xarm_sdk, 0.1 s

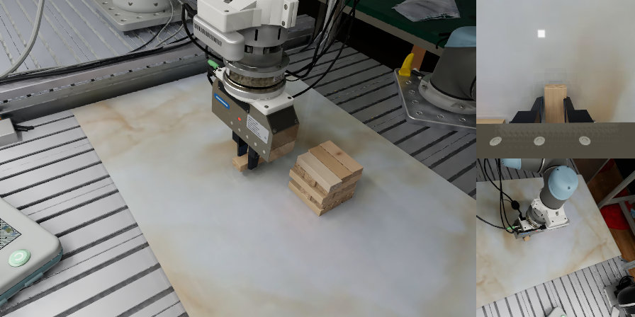R 543 -57 30, 0 0 -100, 1 -100 0, 23. Camera 836 300 443, -46 -59 -67, -82 57 6
arm.set_servo_cartesian([542.8, -57.3, 30.3, -179.9, 0.0, 0.5])
arm.set_gripper_position(179)

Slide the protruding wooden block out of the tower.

arm.set_servo_cartesian([542.5, -57.4, 20.0, -180.0, 0.1, 0.5])
arm.set_gripper_position(137)
